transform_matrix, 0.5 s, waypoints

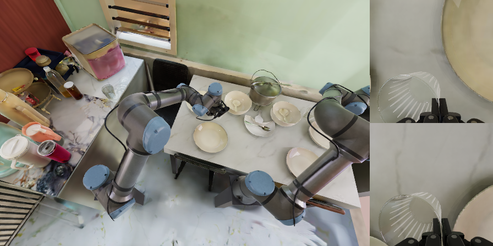R 508 -968 87, 16 14 -98, -70 -68 -21, 5. L 478 -226 89, 13 -17 -98, -58 78 -21, 4. Camera -174 -13 1019, 52 -1 -85, 3 -100 3
right matrix: 0.698 -0.699 0.159 0.508 -0.716 -0.683 0.144 -0.968 0.008 -0.214 -0.977 0.087; gripper: 0.005
left matrix: -0.801 -0.584 0.127 0.478 -0.598 0.783 -0.172 -0.226 0.001 -0.214 -0.977 0.089; gripper: 0.004

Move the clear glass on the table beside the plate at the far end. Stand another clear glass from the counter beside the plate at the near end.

right matrix: 0.697 -0.700 0.155 0.508 -0.717 -0.682 0.146 -0.968 0.004 -0.213 -0.977 0.079; gripper: 0.000
left matrix: -0.804 -0.582 0.122 0.477 -0.595 0.786 -0.169 -0.226 0.002 -0.209 -0.978 0.082; gripper: 0.000
